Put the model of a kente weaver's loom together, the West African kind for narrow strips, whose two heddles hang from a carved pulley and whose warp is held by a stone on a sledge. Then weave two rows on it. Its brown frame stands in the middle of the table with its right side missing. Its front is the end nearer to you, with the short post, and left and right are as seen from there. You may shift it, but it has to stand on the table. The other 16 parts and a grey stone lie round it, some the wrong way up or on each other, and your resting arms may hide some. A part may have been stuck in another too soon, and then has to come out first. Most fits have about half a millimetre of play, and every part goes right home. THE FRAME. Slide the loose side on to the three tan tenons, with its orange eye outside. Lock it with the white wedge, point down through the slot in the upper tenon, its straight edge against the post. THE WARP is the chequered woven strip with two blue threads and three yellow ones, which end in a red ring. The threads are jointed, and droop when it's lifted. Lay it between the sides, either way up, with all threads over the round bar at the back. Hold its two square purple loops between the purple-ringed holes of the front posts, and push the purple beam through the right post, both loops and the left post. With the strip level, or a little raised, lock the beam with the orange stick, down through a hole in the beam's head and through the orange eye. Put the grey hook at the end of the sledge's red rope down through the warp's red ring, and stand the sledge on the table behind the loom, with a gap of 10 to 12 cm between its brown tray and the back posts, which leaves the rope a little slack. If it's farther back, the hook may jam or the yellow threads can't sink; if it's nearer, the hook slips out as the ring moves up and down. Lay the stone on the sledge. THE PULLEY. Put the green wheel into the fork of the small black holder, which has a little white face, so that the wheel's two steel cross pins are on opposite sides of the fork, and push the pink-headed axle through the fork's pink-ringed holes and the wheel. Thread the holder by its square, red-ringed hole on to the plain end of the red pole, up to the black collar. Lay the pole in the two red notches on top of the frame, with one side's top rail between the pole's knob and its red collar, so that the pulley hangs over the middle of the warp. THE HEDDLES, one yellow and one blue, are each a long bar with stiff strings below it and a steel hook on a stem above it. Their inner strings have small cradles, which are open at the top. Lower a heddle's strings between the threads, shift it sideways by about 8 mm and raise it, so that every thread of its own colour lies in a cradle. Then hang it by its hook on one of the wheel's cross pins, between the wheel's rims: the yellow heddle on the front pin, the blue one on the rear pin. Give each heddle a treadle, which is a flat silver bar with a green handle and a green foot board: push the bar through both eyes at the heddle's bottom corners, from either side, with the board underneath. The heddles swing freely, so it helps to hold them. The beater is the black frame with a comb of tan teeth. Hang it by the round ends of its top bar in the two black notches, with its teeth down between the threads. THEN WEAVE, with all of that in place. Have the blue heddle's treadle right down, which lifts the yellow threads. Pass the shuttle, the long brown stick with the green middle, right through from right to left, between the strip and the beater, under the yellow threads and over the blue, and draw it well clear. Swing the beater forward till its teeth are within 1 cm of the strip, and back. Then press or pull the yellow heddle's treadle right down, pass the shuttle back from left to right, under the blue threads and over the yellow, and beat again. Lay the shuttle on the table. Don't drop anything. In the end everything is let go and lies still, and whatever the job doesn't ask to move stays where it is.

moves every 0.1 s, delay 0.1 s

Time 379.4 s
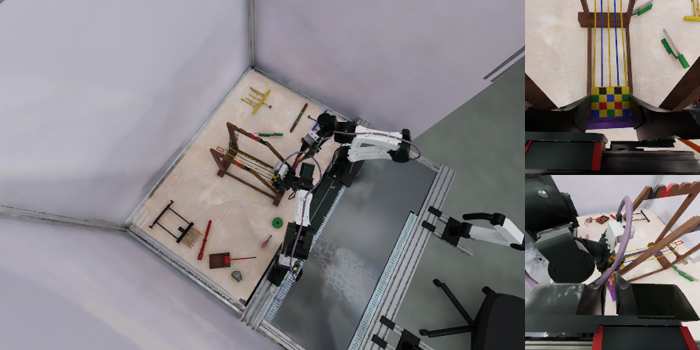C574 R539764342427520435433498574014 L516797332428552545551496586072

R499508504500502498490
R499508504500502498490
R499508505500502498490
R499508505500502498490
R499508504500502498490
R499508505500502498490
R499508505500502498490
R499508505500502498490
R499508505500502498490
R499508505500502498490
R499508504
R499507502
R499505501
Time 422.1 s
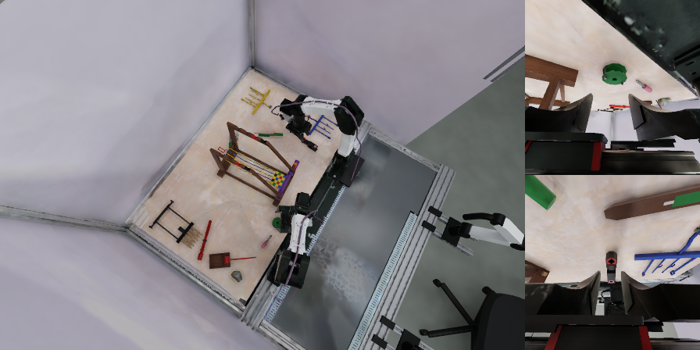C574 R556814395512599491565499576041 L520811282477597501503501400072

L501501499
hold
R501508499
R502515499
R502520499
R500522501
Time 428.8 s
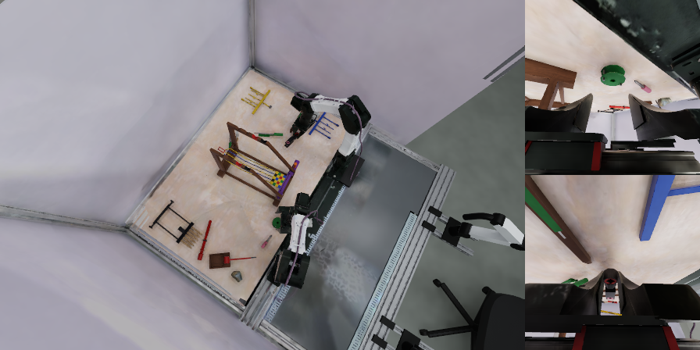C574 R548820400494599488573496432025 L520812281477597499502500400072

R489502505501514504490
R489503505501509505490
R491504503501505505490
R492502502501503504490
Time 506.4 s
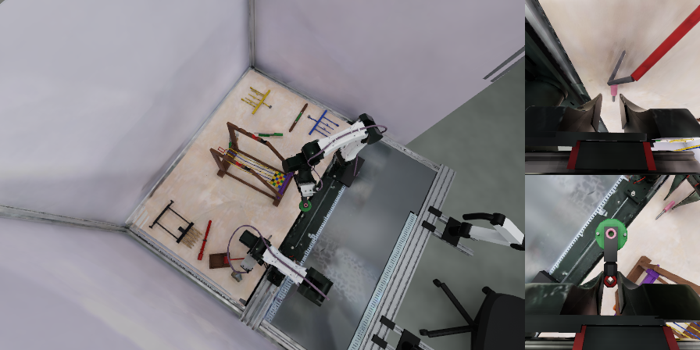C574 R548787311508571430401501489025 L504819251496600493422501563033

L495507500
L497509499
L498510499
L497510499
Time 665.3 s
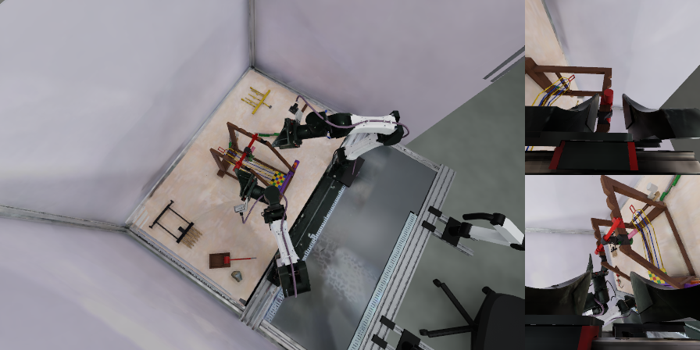C574 R514738353409542505542587527078 L472747321410501543498400498046

R516488514512473502500 L520515475479506503500
R507504519514471500500 L525521480473508504500
R500516520512471500500 L525523485471508504500
R495520519510471500500 L523526488471508504500
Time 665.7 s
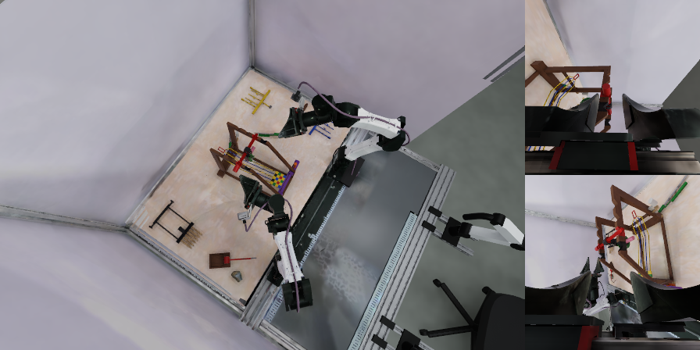C574 R519735363409541496536583542078 L478745314412502547501400507046

R494518519509471503500 L520528489471507504500
R497508508506477504500 L513523491477505503500
R499504511505478507500 L513518491479504503500
R500502516505479510500 L513515490480504504500
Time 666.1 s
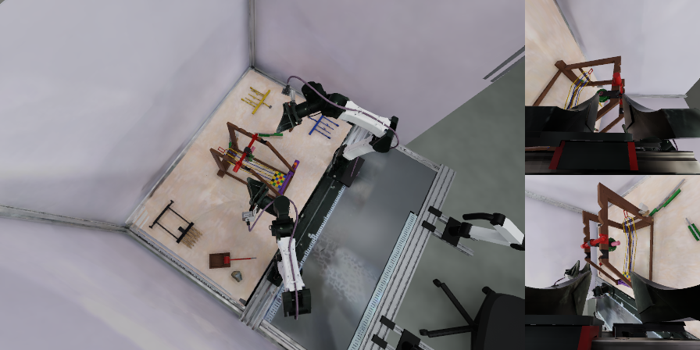C574 R517744372412545483530579553078 L484751312415510552505404527046

R499505526505479511500 L516511489479505504500
R497503521504484509500 L511504489484504504500
R490504516504483511500 L511504489483503505500
R484503514505482513500 L512509489480504505500
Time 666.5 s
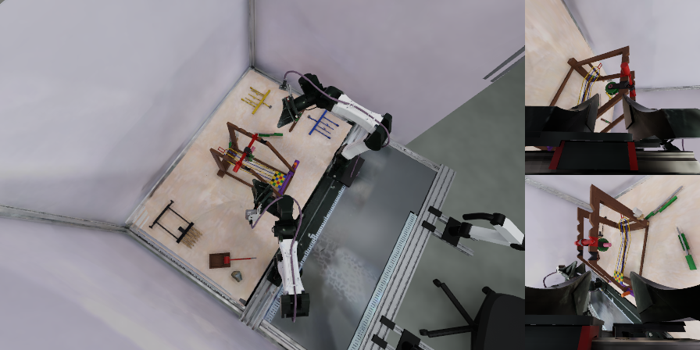C574 R517750382414543474522578558078 L489754311418517555509409541046

R483501515505483514500 L513510490480504505500
R474507514505485512500 L512511491479504505500
R469508506506486512500 L511512492479504505500
R462508501507486512500 L511515493478504506500
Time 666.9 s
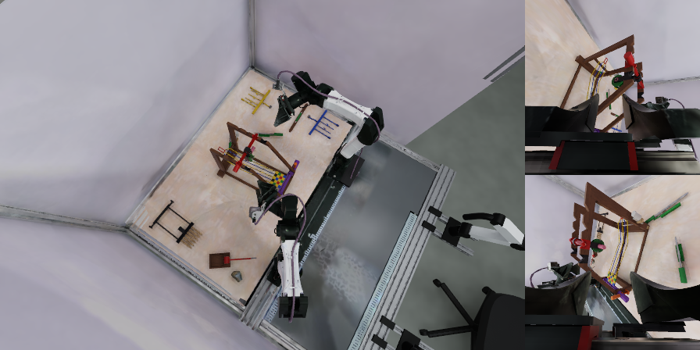C574 R512756387415540466512578562078 L494756310421523557514416553046

R459511497506486511500 L511517494478504506500
R457512492506486510500 L510517493478504506500
R457513490506487510500 L510515493478503506500
R467506491505489509500 L506510492482502505500
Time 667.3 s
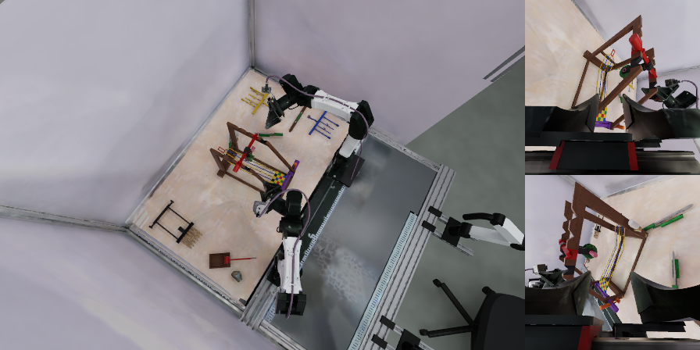C574 R501765387417539460503576565078 L499760311424530557520427565046

R467507491505490509500 L506510492483502506500
R467510490505490509500 L505512491482502506500
R462515488505490509500 L508512492481503506500
R468514488503491507500 L505509493483502506500
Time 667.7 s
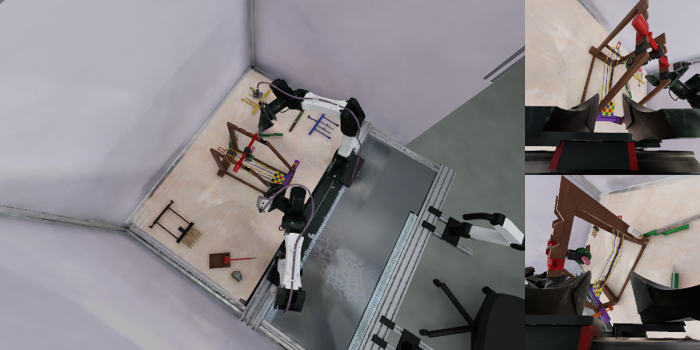C574 R493771385419537455496573568078 L503764311425536556525437574046

R469515487503491507500 L505509492483502506500
R468514487504492508500 L505509491483503506500
R464517485505491509500 L507510492481503507500
R469514486504492507500 L504508491484503506500
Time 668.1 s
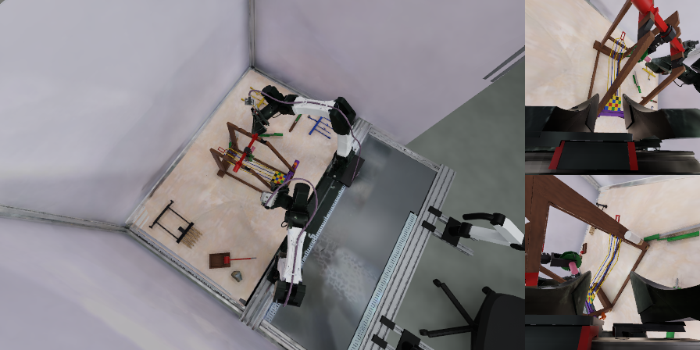C574 R486779383421537452492572569078 L506766311427541554530447580046

R478505491504494506500 L507511491481504507500
R487495496503497506500 L510514491477505508500
R491488499503497507500 L508510492481504507500
R492488498502497506500 L508512492480504507500
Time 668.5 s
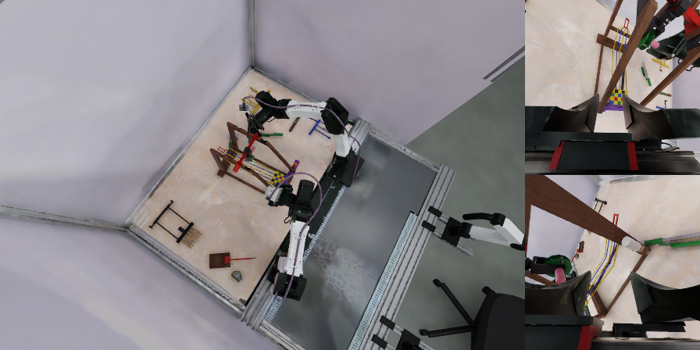C574 R480785379423537449487570570078 L511770312429548552537463585046

R493489497501497505500 L504510488481503507500
R493489497501497505500 L506508490481504506500
R493490497501498505500 L503506491485503505500
R493489497501498505500 L502506490487502505500
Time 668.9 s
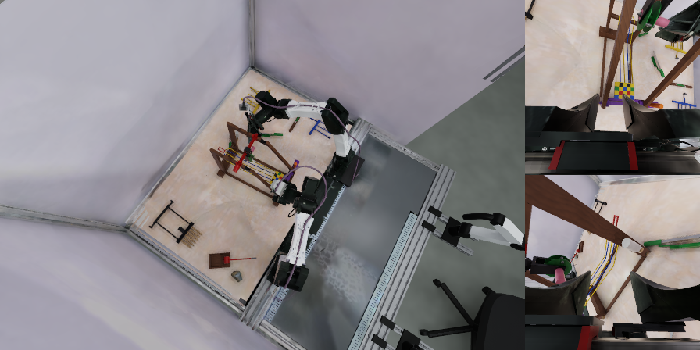C574 R480785380422537449487570570078 L515774312429552547542478588046

R494490497501497504500 L502505490488502504500
R495491496500497504500 L504504492488503504500
R495491496500497503500 L503505493488503504500
R495491496500497503500 L503505492488502503500
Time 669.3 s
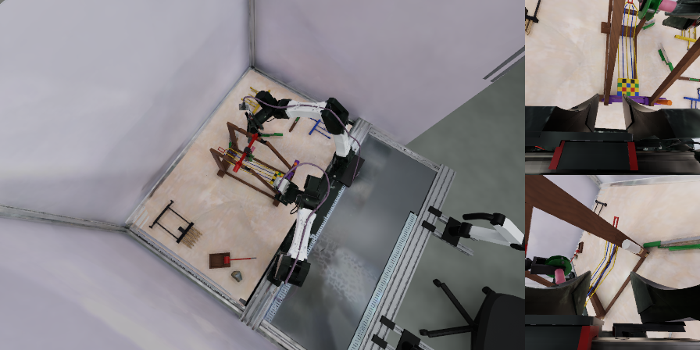C574 R480784380422536449486569571078 L517776312429555544545487588046

R495491496500497503500 L504505492488503503500
R495491496500497503500 L502502492490502503500
R495491496500497503500 L499501492492501502500
R496493496500497503500 L497499492494500502500
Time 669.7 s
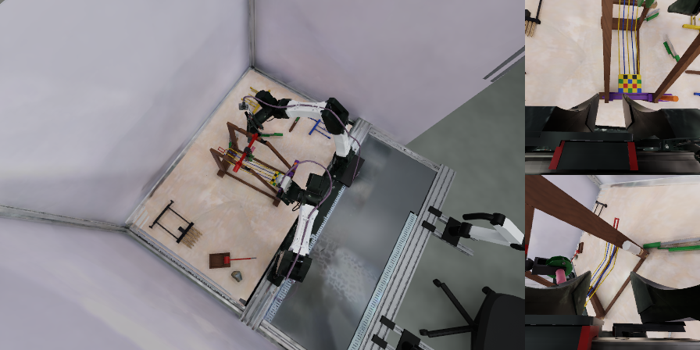C574 R479783380422536449485569571078 L519778312429557542547494588046

R498498495 L497498493495500502500
R500502494 L496498493496500502500
R501502495 L496498493496500502500
R501502495 L496498493496500502500
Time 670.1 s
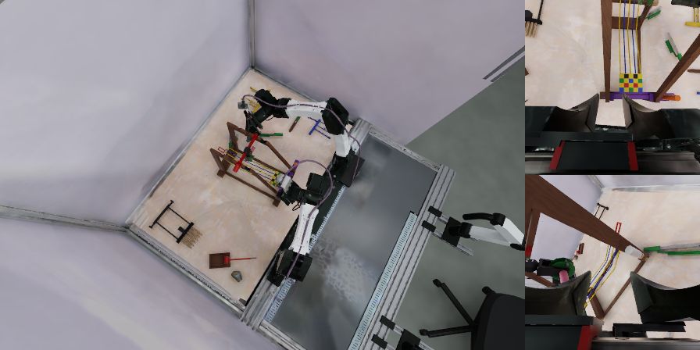C574 R478782380421535449484568572078 L519778312429557541547496588046

R501502496 L497498493497500501500
R501502496 L497498493497500501500
R501502496 L497498493497500501500
R501502495 L496498493497500502500
R501502496 L496498493497500502500
R500502496 L497498494497500502500
R500503496 L497498494497500501500
R500502497 L497498495
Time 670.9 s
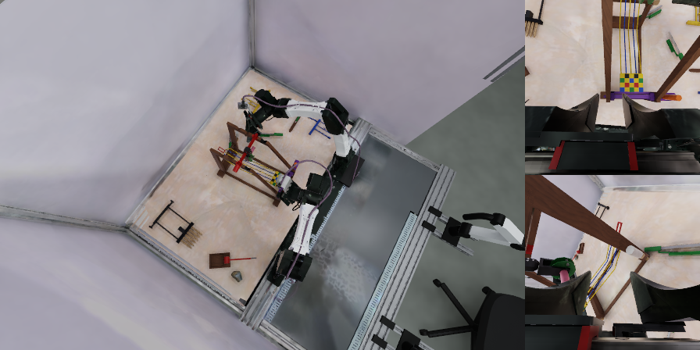C574 R478782380421535449483568571078 L519778311429557541547496588046

R500502497 L497497495
R500501497 L497497495
R500502497 L497497496
R500502497 L497497496
R500501497 L497497496
R500501497 L497497496
R500502497 L497497496
R500502497 L497497496
R500502497 L497497496
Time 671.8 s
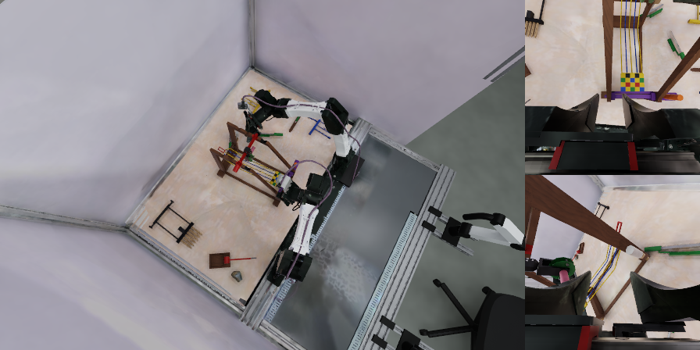C574 R478782380422535449483568571078 L519778311429558540547497588046

R500501497 L498498497
R500501497 L498498498
R500501497 L499498499
R500501498 L499498499
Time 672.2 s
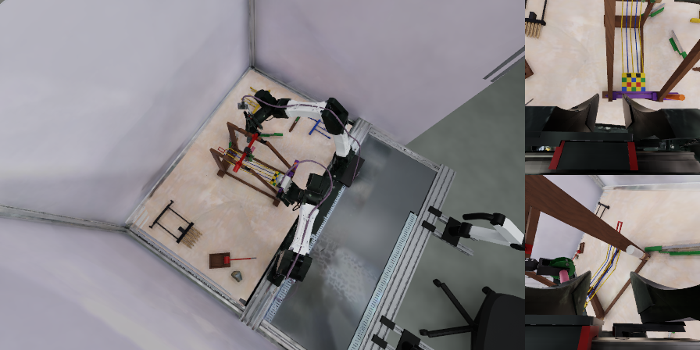C574 R478782379422534448483568571078 L518778310429558540548498588046

R500501498
hold
hold
hold
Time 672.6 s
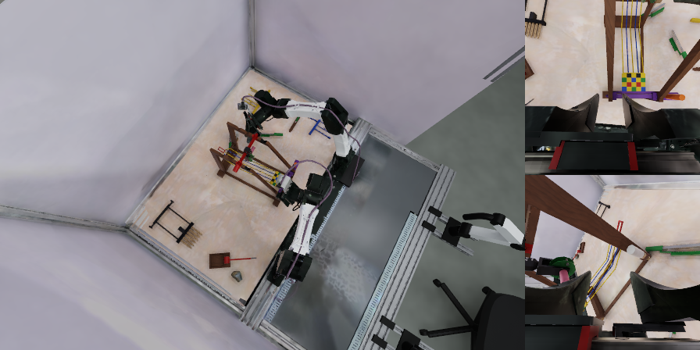C574 R478782379422534447482569571078 L518778310429558539548499588046

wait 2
R502500505 L493503503
R503500508 L488507505500500501500
R504501511 L486510507
R504501511 L489510505
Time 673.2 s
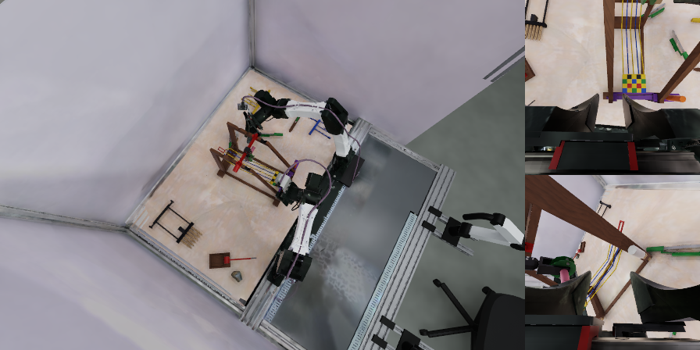C574 R479782379423534446481568570078 L517778311428558539548500588046

R504500511 L491511504499501500500
R504499512 L492510504
R504499514 L491511503
R505499514 L491512503
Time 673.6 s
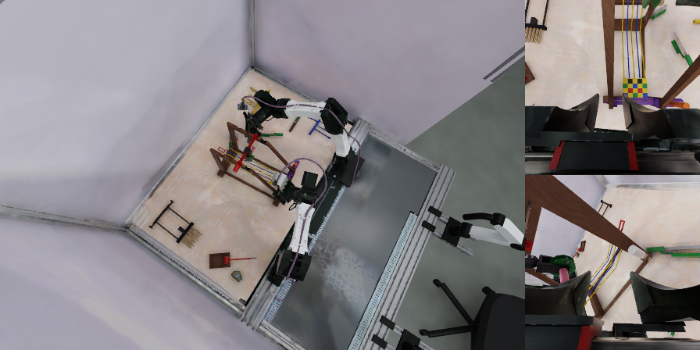C574 R479782379423533446480568570078 L514779312428558539548501588046

R505500514499502498500 L492511503500501500500
R505500513499502498500 L492511503
R505500512 L494509503
R505501510 L496508502
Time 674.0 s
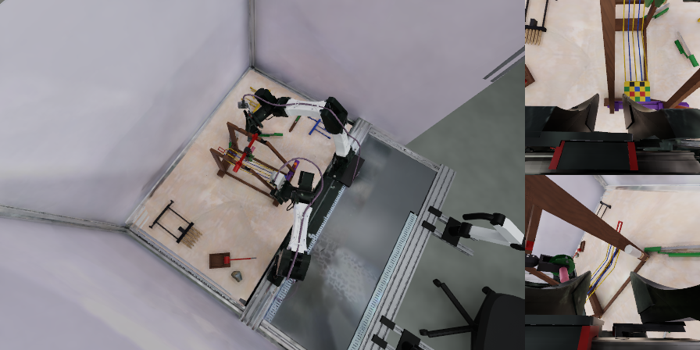C574 R479782381423533446480568570078 L512781313428558539548502587046

R504500509 L498506501
R504500508 L498506500
R504500508 L498506499
R503500508 L498507499
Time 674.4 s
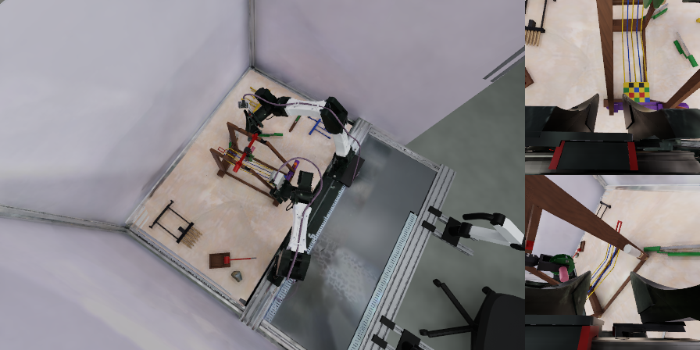C574 R479782381423533446480568570078 L511781314428558539549502587046

R503500508 L498507498
R503500508 L498507498
R504500508 L498507498
R504500508 L498506498
R503500507 L498506499
R503500505 L498506499
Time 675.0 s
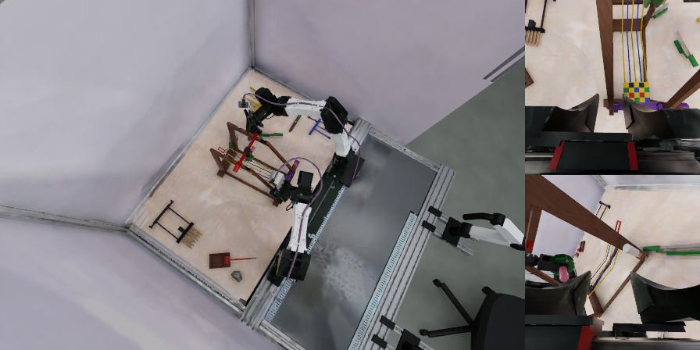C574 R479782382423533446481568570078 L511781314428558539549502587046

R502500505 L498506499
R502500505 L498506499
R502500505 L498506499
R502500505 L498505498
R502499505 L499503499
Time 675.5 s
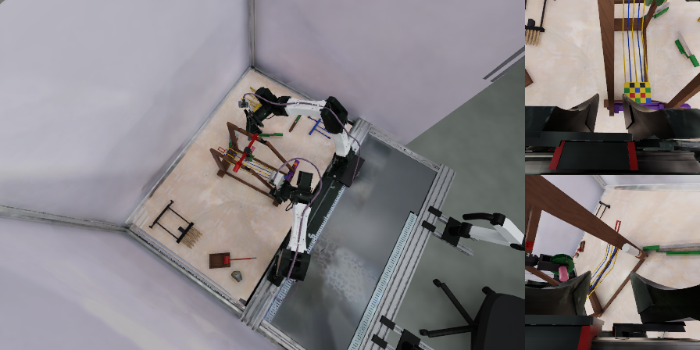C574 R480782382423533446481568570078 L511782314428558539549502587046

R502500504
R502500503
hold
hold
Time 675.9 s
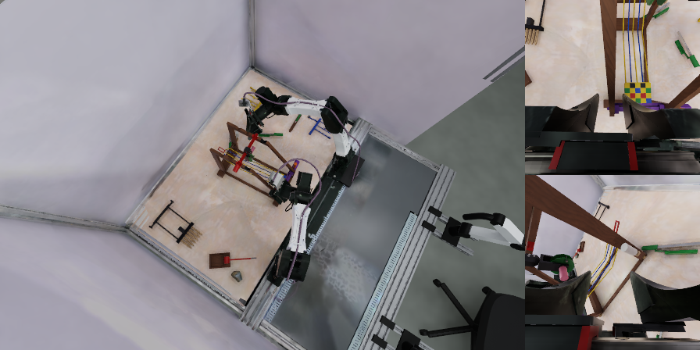C574 R480782383422534447481569570078 L511783314428558539549501587046

L500500500500500501460
L500500500500500501460
L500500500500500501468
L499500498499500501489
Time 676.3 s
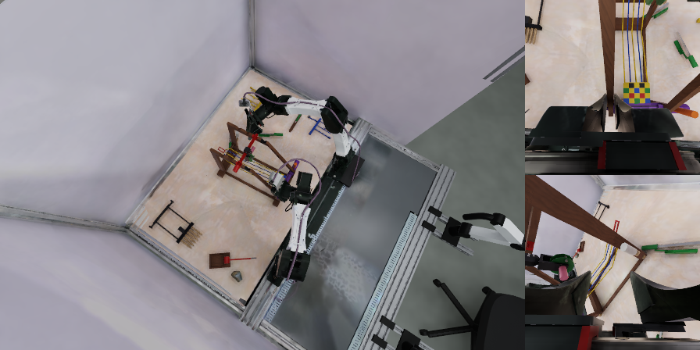C574 R480782383422534447482569570078 L511783314429558540549500587012

L499500498499500501489
L499500498499500501489
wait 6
L501504493495501501490
L503508488491502500490
L505510483489503500490
L506513480487503500490
L508513476487503500490
L510512472487503500490
L513512468487503500490
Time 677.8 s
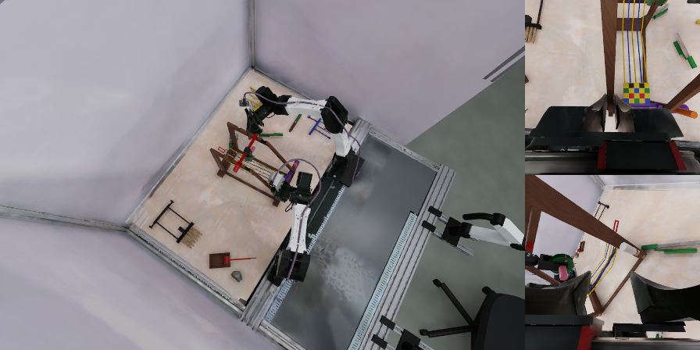C574 R480782383422534447482569570078 L511783314429558540548499588012

L515512465487504500490
L515513463487504500490
L515512464486504499490
L514512465486503499490
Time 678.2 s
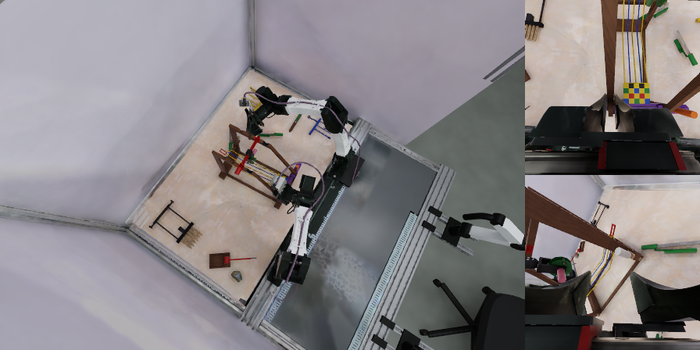C574 R480782383422534447482569570078 L513783310428557540548499587012

L513512467486503499490
L512512468486503499490
L512512468486503499490
L512512468486503499490
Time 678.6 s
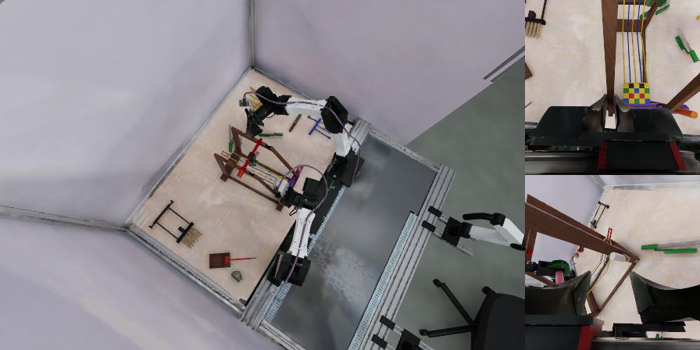C574 R480782383422534447482569570078 L516783307428557540548499588012

L511512468486503499490
L510512470486503499490
L508512473486503499490
L506512475486503499490
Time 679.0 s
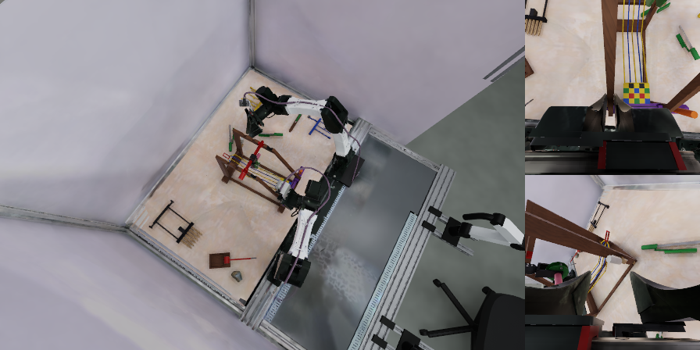C574 R480782383422534447482569570078 L517783305428557540548499588012

L505512476486503499490
L505512476486504499490
L505512476486503499490
L505512476486503499490
L505512477486503499490
L505512477486503499490
L504509481489503499490
L503507485491502499490
L503506487493502499490
L503505489494501499490
L502504492496501499490
L502503494498500500490
L501502496499500500490
L501500498500500500490
L501500498
hold
L501501498
L501501498
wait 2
L501501498
hold
L501501498500500500531
L501501498500500500531
L501500499500500500528
